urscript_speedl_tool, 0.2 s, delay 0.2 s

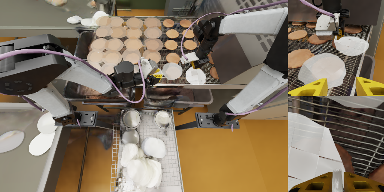R 304 512 391, 5 100 -4, -24 5 97, 10. L 72 431 286, 91 16 37, 38 -1 -93, 28. Camera 926, 0 93 36, 100 0 0

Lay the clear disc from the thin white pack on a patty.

speedl(in_tool([-0.004, 0.015, 0.009, 0.00, 0.00, 0.00]), a=5) # right
rq_move(236) # right
speedl(in_tool([0.000, 0.000, 0.000, 0.00, 0.00, 0.00]), a=5) # left
rq_move(178) # left
